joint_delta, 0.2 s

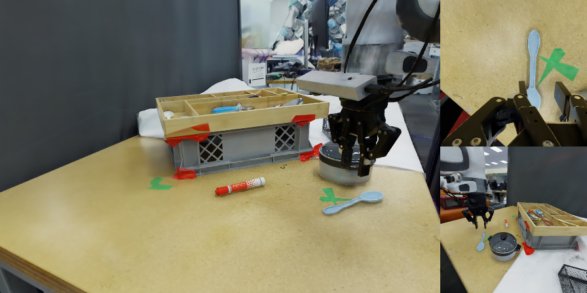R joints 20 11 -11 -150 6 161 121, 427 59 86, 0 0 -100, 87 -49 0, 38. Camera 311 581 312, 61 -71 -35, -77 -64 -4

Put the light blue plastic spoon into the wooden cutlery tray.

R491532513505518524485501
